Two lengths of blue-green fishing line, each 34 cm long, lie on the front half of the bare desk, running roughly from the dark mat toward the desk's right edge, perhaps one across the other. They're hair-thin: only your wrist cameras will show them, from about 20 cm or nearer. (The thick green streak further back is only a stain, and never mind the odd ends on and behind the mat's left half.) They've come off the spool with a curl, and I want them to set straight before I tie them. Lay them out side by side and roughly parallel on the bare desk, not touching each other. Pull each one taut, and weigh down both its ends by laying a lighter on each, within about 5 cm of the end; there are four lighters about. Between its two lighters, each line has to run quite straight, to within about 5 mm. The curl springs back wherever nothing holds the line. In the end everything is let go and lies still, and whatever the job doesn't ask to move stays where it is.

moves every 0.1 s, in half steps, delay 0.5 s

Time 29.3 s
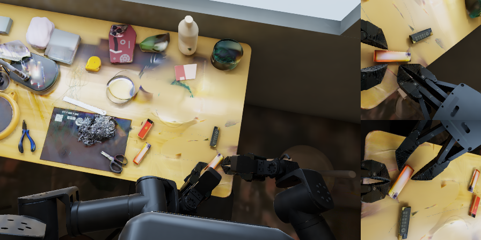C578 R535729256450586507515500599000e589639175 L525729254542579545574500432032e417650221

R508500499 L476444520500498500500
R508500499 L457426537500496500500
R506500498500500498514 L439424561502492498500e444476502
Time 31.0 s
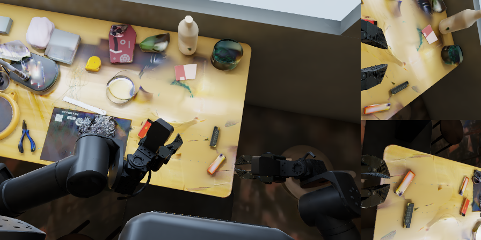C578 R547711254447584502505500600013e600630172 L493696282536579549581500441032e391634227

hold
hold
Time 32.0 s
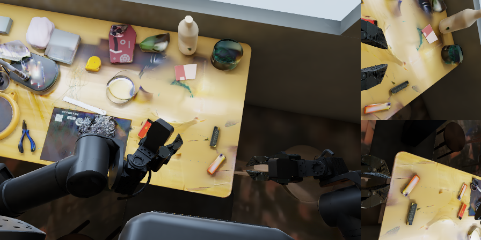C578 R552708253447585501501500600013e604627172 L493696282536579549581499441032e391635227

hold
hold
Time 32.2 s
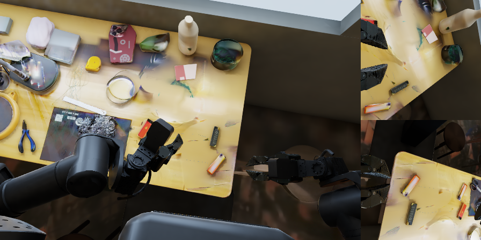C578 R552708253447585501501500600013e604627172 L493696282536579549581499441032e391635227

hold
hold
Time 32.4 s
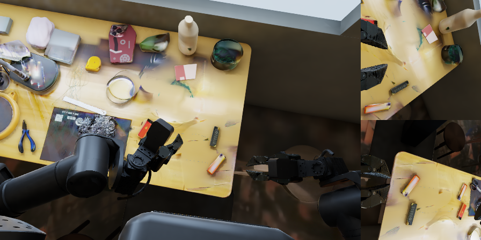C578 R552708253447585501501500600013e604627172 L493696282536579549581499441032e391635227

done
